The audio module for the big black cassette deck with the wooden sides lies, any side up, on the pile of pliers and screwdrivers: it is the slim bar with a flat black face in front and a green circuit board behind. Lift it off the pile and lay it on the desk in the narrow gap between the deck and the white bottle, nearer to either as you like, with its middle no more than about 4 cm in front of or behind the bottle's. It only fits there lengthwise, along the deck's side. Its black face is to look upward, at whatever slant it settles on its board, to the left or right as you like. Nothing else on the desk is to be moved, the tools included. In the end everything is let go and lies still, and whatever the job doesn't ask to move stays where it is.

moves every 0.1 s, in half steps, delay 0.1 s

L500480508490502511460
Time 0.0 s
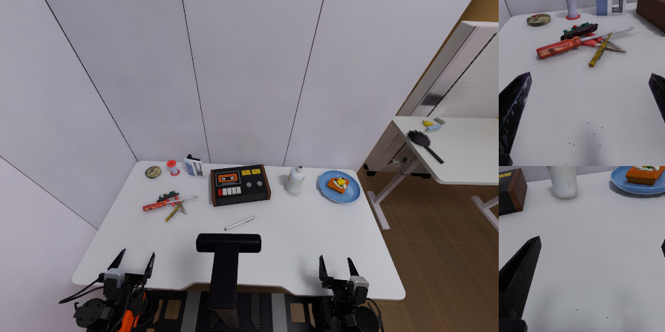C549 R577678306505504600599514495094 L413678310506508600599510494093

L500456516480502521460
L503444528473504527468
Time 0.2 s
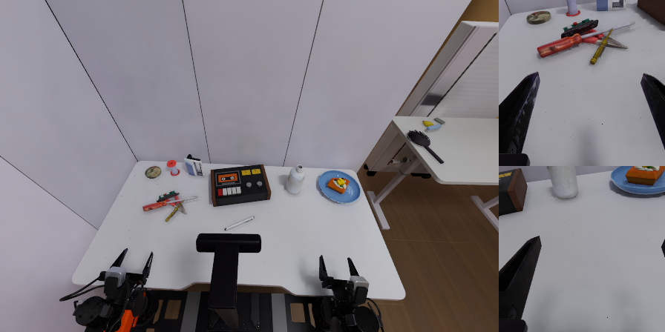C549 R577678306505504600599514495094 L413677310506512599599515492071

L500442535473504527486
L498450546473504525495
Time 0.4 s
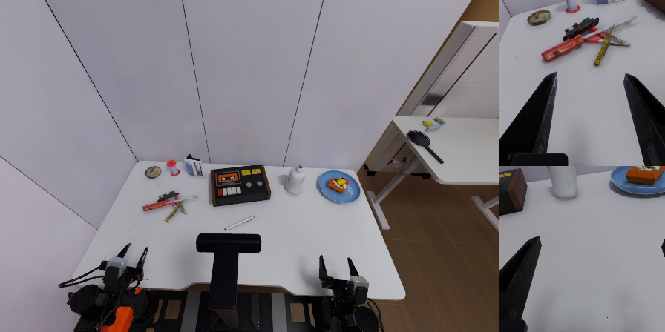C549 R577678306505504600599514495094 L413672313506522597596524489051

L500452553475506524500
L496460563475506524500
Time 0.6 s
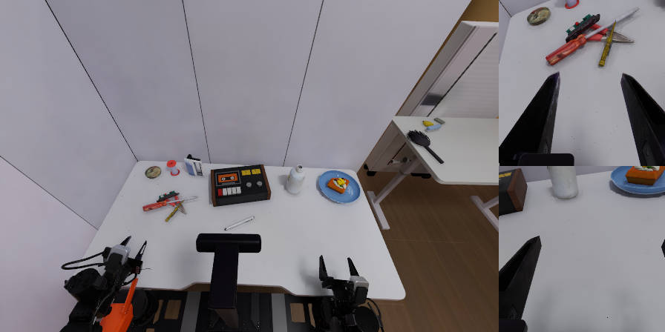C549 R577678306505504600599514495094 L413667317506531595593532483048

L500464568474508522500
L507474574474514522500
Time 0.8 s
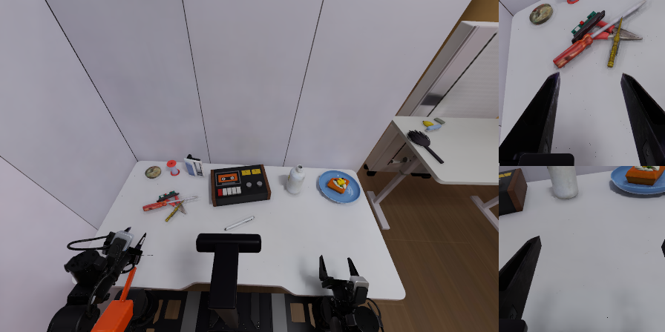C549 R577678306505504600599514495094 L413664323505539592590538479048

L506480579474514522500
L500488551483508514500
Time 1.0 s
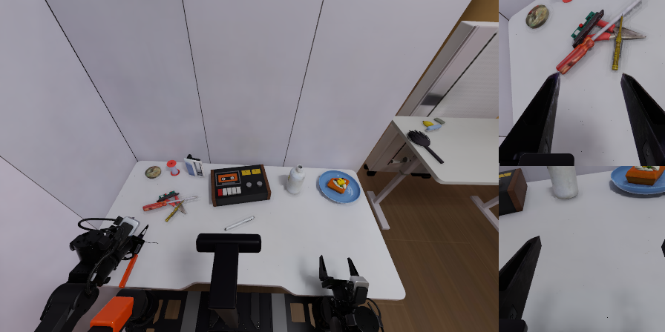C549 R577678306505504600599514495094 L413662330506548588585544470048

L500494553484508512500
L501496564481510517500
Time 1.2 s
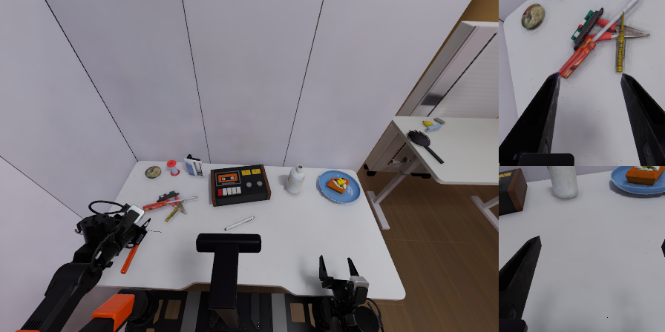C549 R577678306505504600599514495094 L414662335506554584582545464048

L500498560484508512500
L502510559484510512500
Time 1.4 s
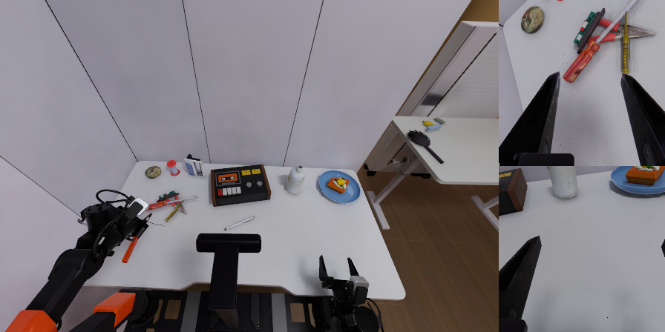C549 R577678306505504600599514495094 L414661340506559580578548459048

L501512566483514514500
L501508564484512512500
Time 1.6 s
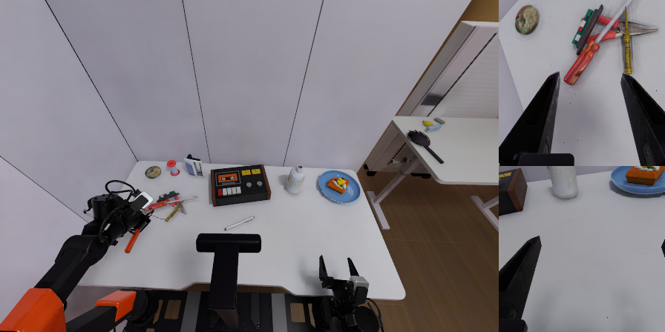C549 R577678306505504600599514495094 L414662345507564577574549453048

L499520564482510512500
L499524566482512512500
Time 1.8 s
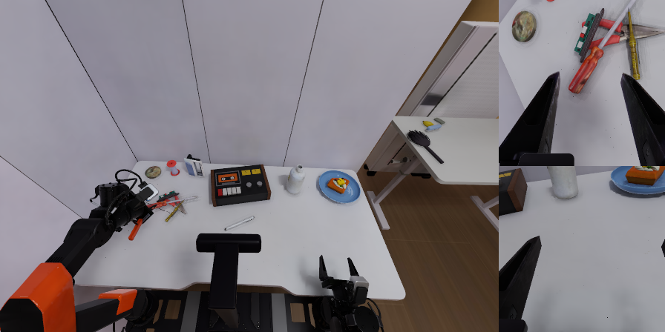C549 R577678306505504600599514495094 L414664351507569572569549447048

L501520564486512511500
L501534564484512510500
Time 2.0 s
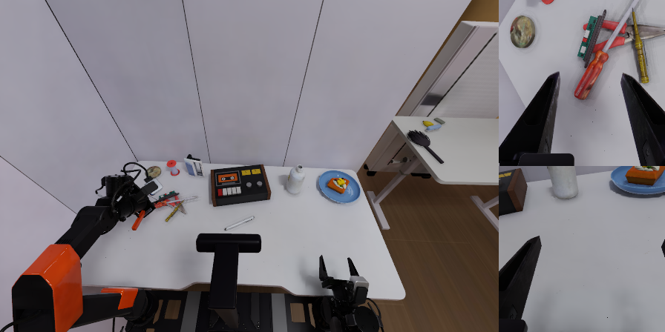C549 R577678306505504600599514495094 L414666357507573568564549441048

L501538566484514510500
L501540566484514510500
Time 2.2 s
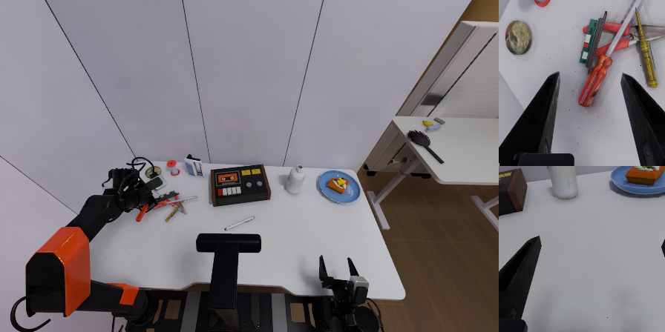C549 R577678306505504600599514495094 L414669362508577564559548435048

L500546562482514510500
L501546557484514510500
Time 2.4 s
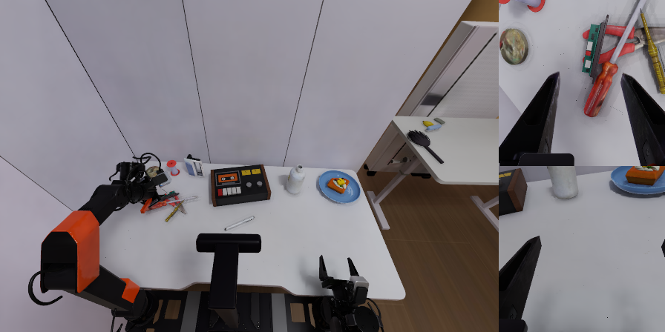C549 R577678306505504600599514495094 L414673368508581559554546429048

L502544551487512507500
L503532538491508504500
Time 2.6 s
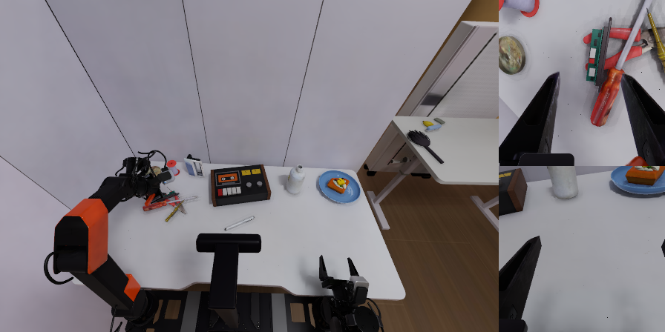C549 R577678306505504600599514495094 L415678373508584554549543425048

L501526529493506504500
L502522524495508503500
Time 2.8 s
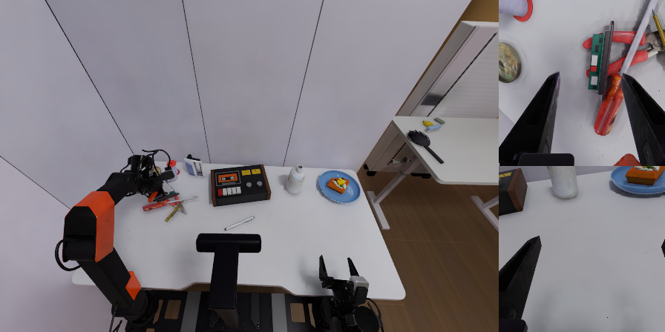C549 R577678306505504600599514495094 L415681376508586550547541422048

L501520522495506503500
L500518518497504503500
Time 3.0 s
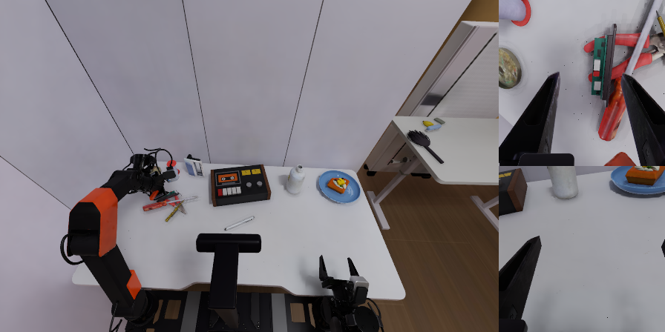C549 R577678306505504600599514495094 L415683378509587548544540420048

L500514516499504502500
L501510514499504502500
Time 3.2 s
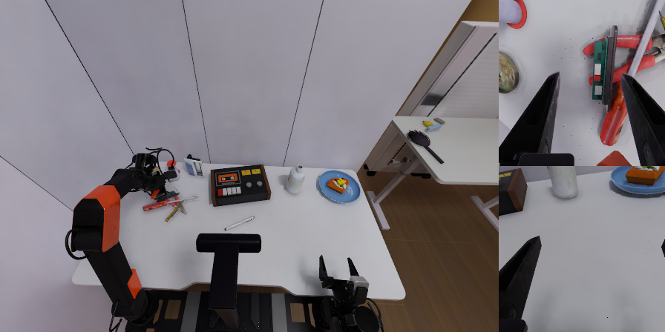C549 R577678306505504600599514495094 L415685379509588547543539418048

L502510516
L501510514499504502500
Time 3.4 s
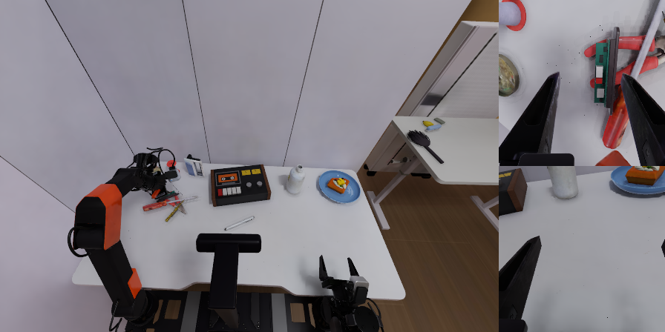C549 R577678306505504600599514495094 L415686380509588546542539418048

L499512515
L500506510
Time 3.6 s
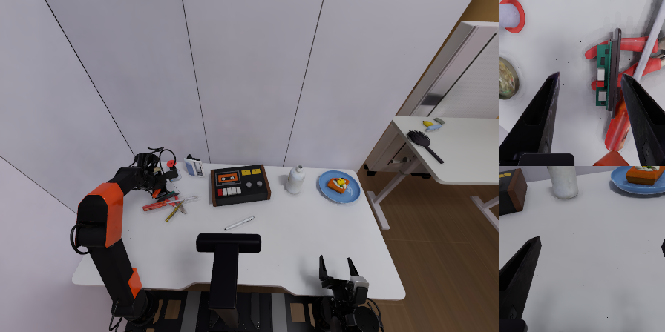C549 R577678306505504600599514495094 L415687381509589545541538417048

L499502506
L499498504
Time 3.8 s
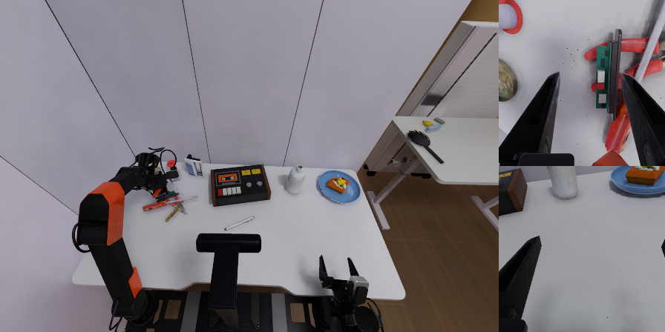C549 R577678306505504600599514495094 L415688381509589544540538417048

L501498504
L501498504
L501498504
L499498504
L499498504
hold
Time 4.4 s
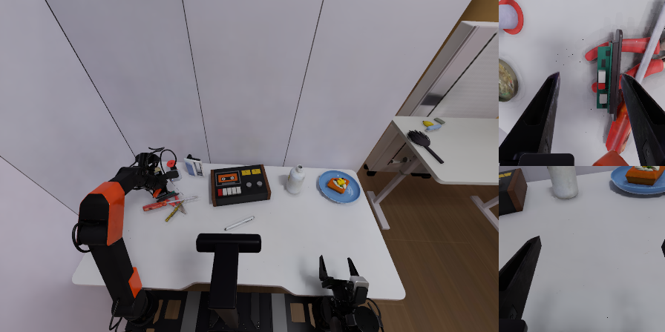C549 R577678306505504600599514495094 L415688381509589545540538417048

hold
hold
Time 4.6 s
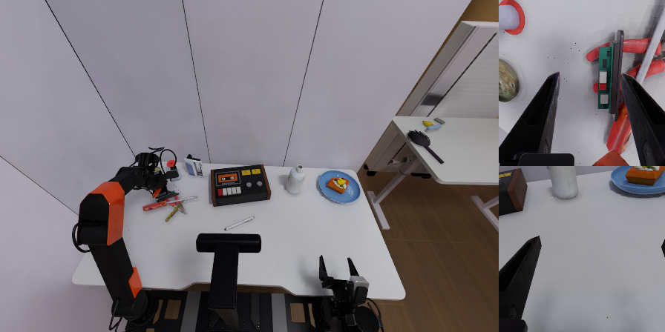C549 R577678306505504600599514495094 L415688381509589545540538417048

L505520495496498499492
L506538490495496497492
L507542486493496497495
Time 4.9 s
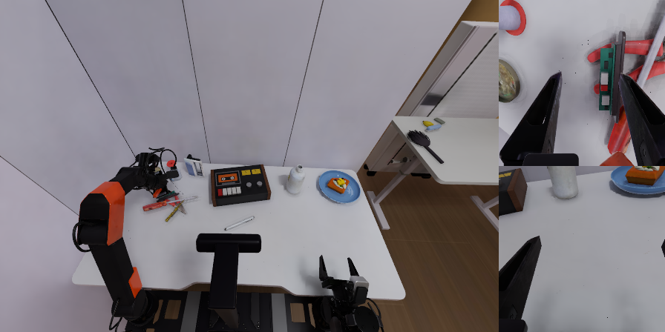C549 R577678306505504600599514495094 L415689382509589545541538417043

L505540488493496497500
L506530499
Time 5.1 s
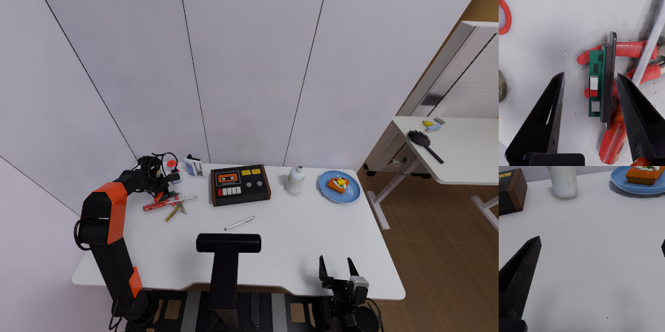C549 R577678306505504600599514495094 L415693381509590544542536417041

L502528500
L502524500
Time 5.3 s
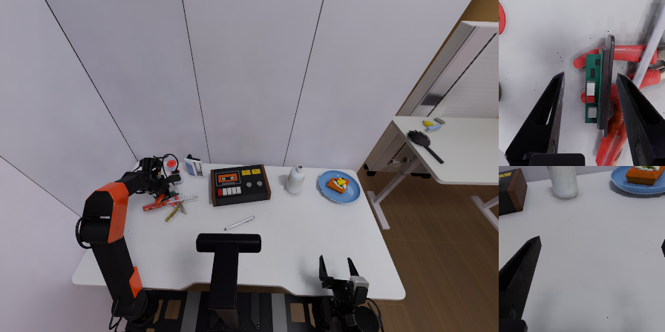C549 R577678306505504600599514495094 L415696381509590544543536417041

L503518497
L502514500
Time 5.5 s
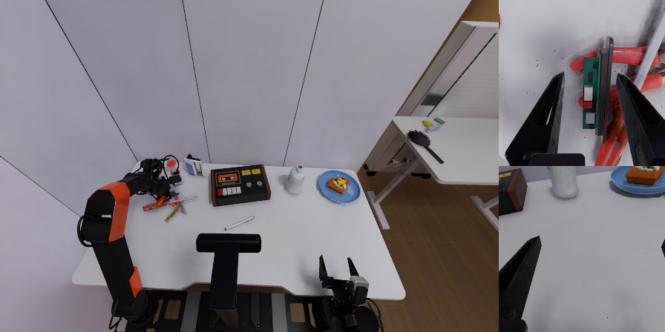C549 R577678306505504600599514495094 L415697381509590543543536417041

L502516501
L500518502
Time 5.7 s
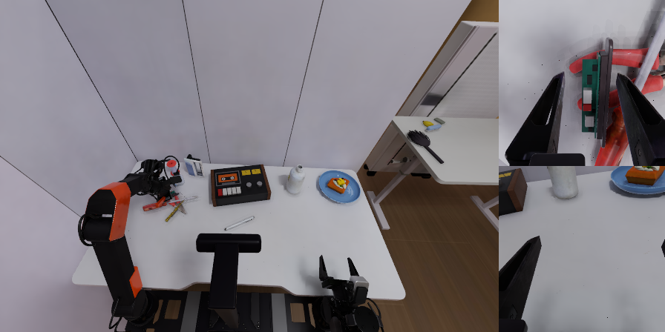C549 R577678306505504600599514495094 L415698382509590543543536417041

L500518500
L501512498498498499491
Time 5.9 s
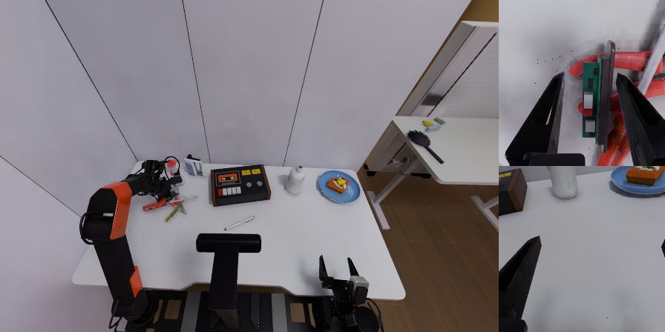C549 R577678306505504600599514495094 L415700382509590543543536417041

L501506498498498500491
L501502498498500500482
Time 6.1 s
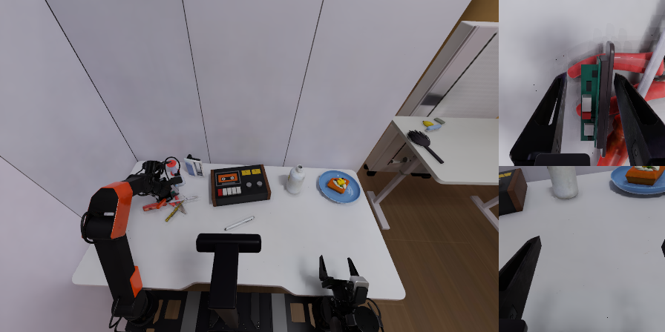C549 R577678306505504600599514495094 L415701382509590543543535417035

L501502498500500498482
L501502498500500498483
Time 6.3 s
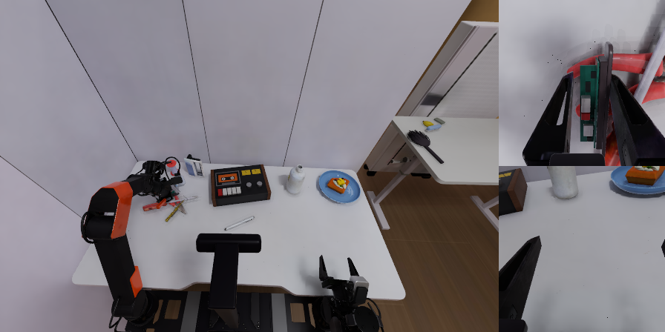C549 R577678306505504600599514495094 L416701382509590543543535417025

L500502498498500500485
L500502498498500500491
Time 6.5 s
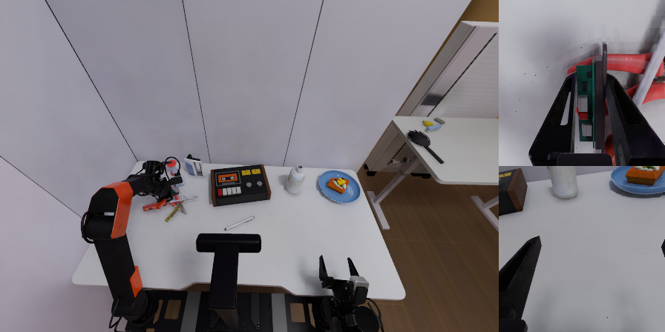C549 R577678306505504600599514495094 L416701382509590543543535417022

L500502498500500500491
L500502498500500500491
